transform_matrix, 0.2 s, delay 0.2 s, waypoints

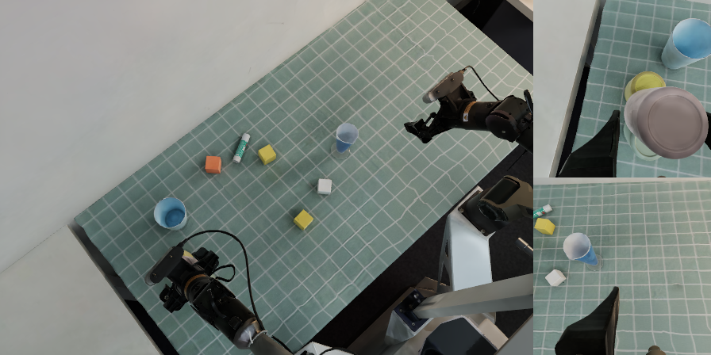R 254 -286 198, 55 1 -83, 0 -100 0, 100. L 340 355 144, 50 9 -86, 17 -99 0, 81. Camera 150 282 1161, 22 -19 -96, -65 -76 0
right matrix: 0.832 0.004 0.555 0.254 0.001 -1.000 0.005 -0.286 0.555 -0.004 -0.832 0.198; gripper: 0.100
left matrix: 0.850 0.170 0.498 0.340 0.144 -0.985 0.090 0.355 0.506 -0.005 -0.862 0.144; gripper: 0.081

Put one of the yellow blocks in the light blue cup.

right matrix: 0.831 0.006 0.557 0.254 0.005 -1.000 0.003 -0.286 0.557 0.001 -0.831 0.198
left matrix: 0.851 0.168 0.498 0.344 0.141 -0.986 0.092 0.355 0.506 -0.008 -0.862 0.196; gripper: 0.080
